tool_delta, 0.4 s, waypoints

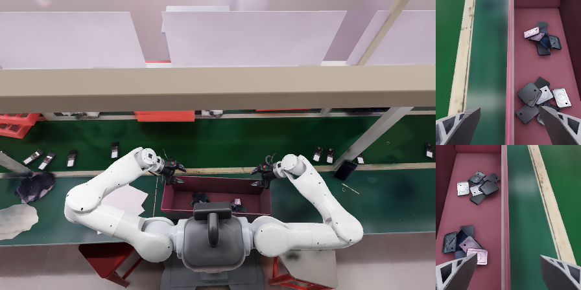R 202 1121 455, -64 76 4, 6 0 100, 53. L -164 1123 469, 64 77 -2, -4 1 -100, 52. Camera 1347, 1 86 51, 100 -1 0

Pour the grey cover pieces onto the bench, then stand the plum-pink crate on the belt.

R500498515501500500499 L501502516499500500499
